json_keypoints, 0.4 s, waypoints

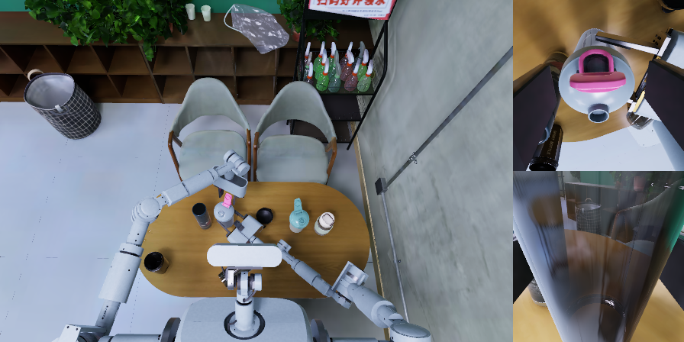R 539 128 132, 66 74 -14, 75 -66 2, 81. L 579 107 267, -13 9 -99, -45 -89 -2, 63. Camera 65 -22 1526, 46 0 -89, 1 -100 0
{"right": {"points": [460.0, 38.6, 148.0, 501.1, 160.9, 130.5, 576.8, 94.1, 132.6]}, "left": {"points": [594.4, 95.9, 385.6, 559.8, 69.9, 266.1, 597.4, 144.3, 268.2]}}

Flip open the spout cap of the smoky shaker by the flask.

{"right": {"points": [460.0, 38.6, 148.0, 516.4, 147.5, 130.9, 561.6, 107.6, 132.2]}, "left": {"points": [594.3, 95.0, 412.0, 554.2, 58.2, 292.3, 602.8, 154.2, 294.9]}}
